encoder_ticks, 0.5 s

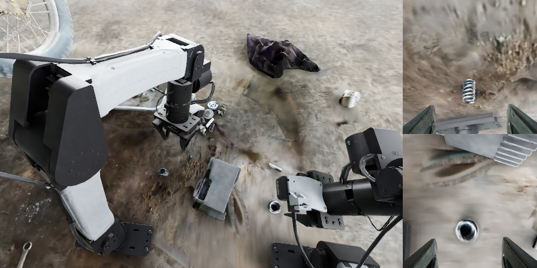R joints -2 56 39 -74 -30 -94, 123 -172 110, 0 50 -87, 100 3 2, 53. L joints -27 116 92 -89 1 -2, 258 122 94, -36 16 -92, -42 -91 0, 61. Camera 52 -2 562, 44 10 -89, 11 -99 -5
2030,2689,2489,1211,1706,980,53,1743,3370,3094,1038,2056,2028,61

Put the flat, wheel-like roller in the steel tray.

2030,2689,2489,1211,1706,980,54,1766,3459,3265,1055,2097,1872,62
